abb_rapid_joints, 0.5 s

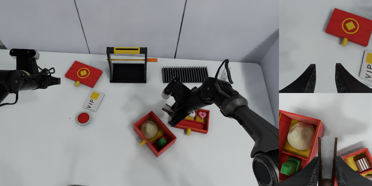R joints 15 103 -68 25 47 -58, 355 -137 113, 14 39 -91, 84 -53 -10, 21. L joints 0 92 -64 0 30 3, 422 310 180, 57 0 -82, 0 -100 -1, 24. Camera 11 -37 827, 50 2 -87, 5 -100 0
T_ROB_R: MoveAbsJ [15.1,103.2,-68.3,25.2,47.2,-57.6], vmax, fine, tool0;
T_ROB_R: g_MoveTo 21.2;
T_ROB_L: MoveAbsJ [0.1,92.3,-64.0,-0.1,30.4,2.6], vmax, fine, tool0;
T_ROB_L: g_MoveTo 24.3;

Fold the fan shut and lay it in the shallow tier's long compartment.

T_ROB_R: MoveAbsJ [3.1,109.8,-71.8,29.8,58.0,-88.1], vmax, fine, tool0;
T_ROB_R: g_MoveTo 0.0;
T_ROB_L: g_MoveTo 24.1;
